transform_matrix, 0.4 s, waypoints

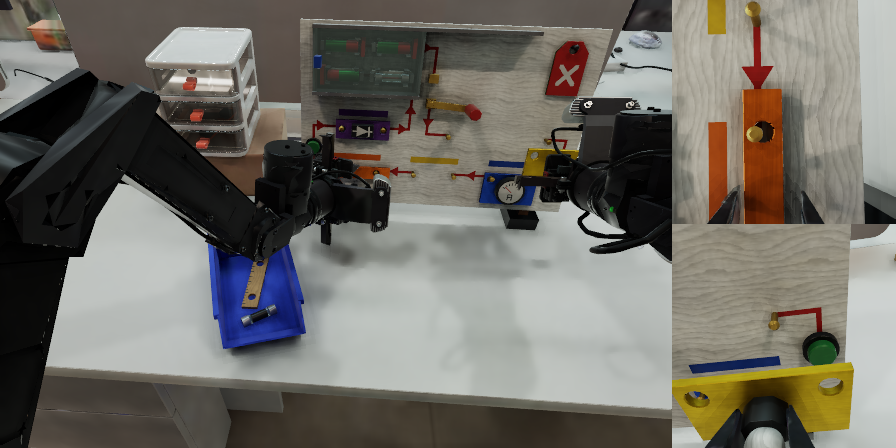R 469 -258 153, 92 -3 -39, -3 -100 1, 22. L 523 30 87, 84 -49 -24, -27 2 -96, 31. Camera -30 33 483, 74 3 -67, 5 -100 1
right matrix: 0.388 -0.029 0.921 0.469 -0.005 -1.000 -0.030 -0.258 0.922 0.007 -0.388 0.153; gripper: 0.022
left matrix: -0.474 -0.268 0.839 0.523 -0.873 0.016 -0.488 0.030 0.117 -0.963 -0.241 0.087; gripper: 0.031

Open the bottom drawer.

right matrix: 0.397 -0.038 0.917 0.468 -0.007 -0.999 -0.038 -0.217 0.918 0.008 -0.397 0.138; gripper: 0.011
left matrix: -0.479 -0.258 0.839 0.480 -0.870 0.009 -0.494 0.045 0.120 -0.966 -0.228 0.124
